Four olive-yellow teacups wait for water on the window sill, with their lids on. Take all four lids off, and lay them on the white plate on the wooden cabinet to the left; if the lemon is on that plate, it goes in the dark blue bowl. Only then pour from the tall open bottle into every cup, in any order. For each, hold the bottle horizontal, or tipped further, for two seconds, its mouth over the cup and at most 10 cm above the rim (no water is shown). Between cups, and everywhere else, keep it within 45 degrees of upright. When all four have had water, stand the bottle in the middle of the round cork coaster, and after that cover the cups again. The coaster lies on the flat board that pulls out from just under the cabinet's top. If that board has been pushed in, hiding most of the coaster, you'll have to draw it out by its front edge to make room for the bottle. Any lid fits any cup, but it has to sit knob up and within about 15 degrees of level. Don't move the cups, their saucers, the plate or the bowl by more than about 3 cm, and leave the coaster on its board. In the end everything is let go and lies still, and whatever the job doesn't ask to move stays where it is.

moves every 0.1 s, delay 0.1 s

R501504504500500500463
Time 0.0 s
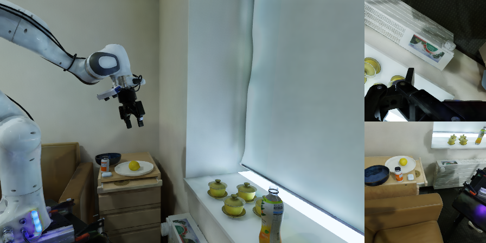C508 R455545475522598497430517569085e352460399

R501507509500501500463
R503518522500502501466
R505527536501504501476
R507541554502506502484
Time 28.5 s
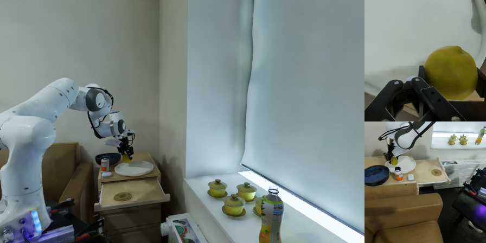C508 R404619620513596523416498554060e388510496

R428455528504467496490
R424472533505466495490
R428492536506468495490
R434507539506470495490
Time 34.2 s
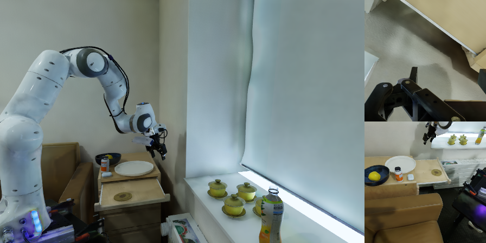C508 R472604556520595524423500564077e409476461

R563493431498516503500
R562494432498516503500
R562494433498516504500
R564494436498515504500
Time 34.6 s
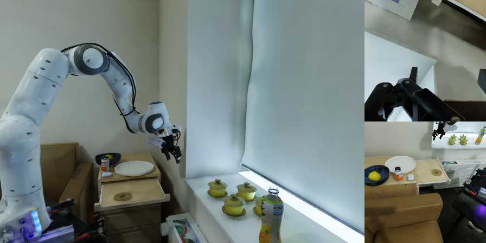C508 R494602536523595520435500576077e414475455

R566494438498514504500
R568496439498513504500
R569500441498513504500
R570505444499512505500
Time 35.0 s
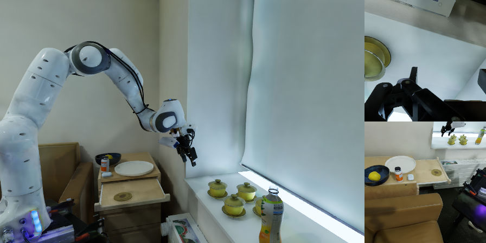C508 R516599515526595515448501585077e419476449

R570508447499511505500
R562515456500509504500
R555520463500507504500
R537530479501505504500
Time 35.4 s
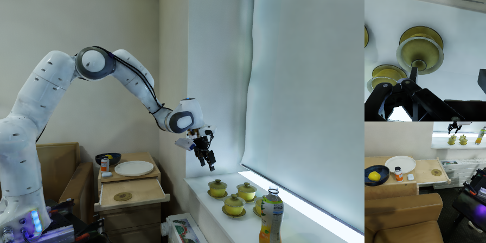C508 R537599496527596510458502591077e427482445

R523536490501503504500
R511534500501501504500
R504529505501500503500
R502518506
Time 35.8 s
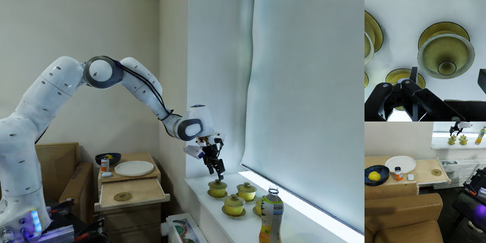C508 R544607491525596508462502592077e433489445

R501510505
R501504505
R500502505
R499503505
